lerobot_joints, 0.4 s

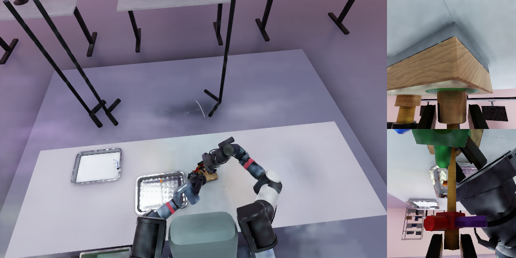R joints -59 -45 36 -80 -104 67 17, 387 -31 209, -10 78 -62, -99 -12 0, 17. L joints -35 17 -47 -94 -12 55 -135, 383 -26 71, 65 -28 -71, 39 92 0, 33. Camera -94 23 1422, 53 -3 -85, -9 -100 -2
{"right_j1.pos": -59.3, "right_j2.pos": -45.1, "right_j3.pos": 35.9, "right_j4.pos": -79.5, "right_j5.pos": -104.0, "right_j6.pos": 66.7, "right_j7.pos": 17.4, "right_grip.pos": 37, "left_j1.pos": -35.0, "left_j2.pos": 16.9, "left_j3.pos": -46.9, "left_j4.pos": -94.4, "left_j5.pos": -12.1, "left_j6.pos": 54.8, "left_j7.pos": -134.8, "left_grip.pos": 72}

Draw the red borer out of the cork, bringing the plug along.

{"right_j1.pos": -60.1, "right_j2.pos": -46.6, "right_j3.pos": 35.4, "right_j4.pos": -82.2, "right_j5.pos": -104.3, "right_j6.pos": 67.2, "right_j7.pos": 20.0, "right_grip.pos": 0, "left_j1.pos": -35.0, "left_j2.pos": 16.9, "left_j3.pos": -46.9, "left_j4.pos": -94.4, "left_j5.pos": -12.1, "left_j6.pos": 54.8, "left_j7.pos": -134.8, "left_grip.pos": 0}
